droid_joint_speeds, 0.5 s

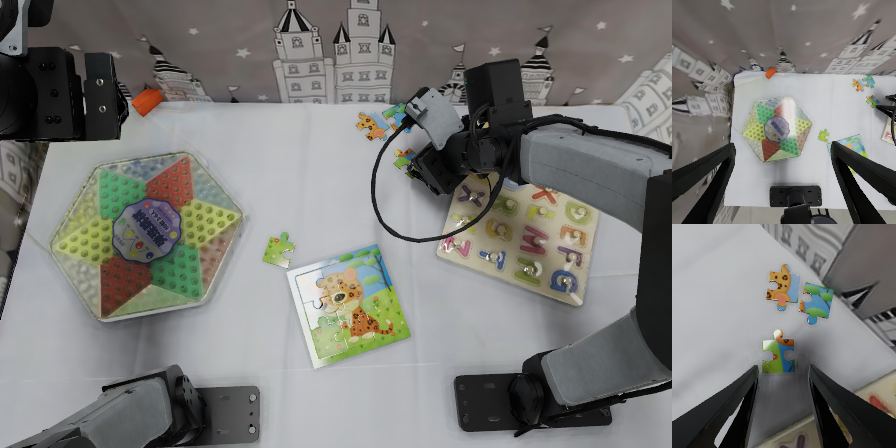R joints 10 97 48 -14 -15 -30, 356 -124 34, 40 33 -86, 68 -73 3, 52. L joints 12 76 98 -84 6 10, 271 271 314, 47 0 -88, 0 -100 0, 98. Camera 10 38 684, 35 -3 -94, -4 -100 1

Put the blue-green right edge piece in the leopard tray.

[0.01, 0.00, -0.01, 0.01, 0.01, 0.01, 0.47, 0.00, 0.00, 0.00, 0.00, 0.00, 0.00, 0.00]
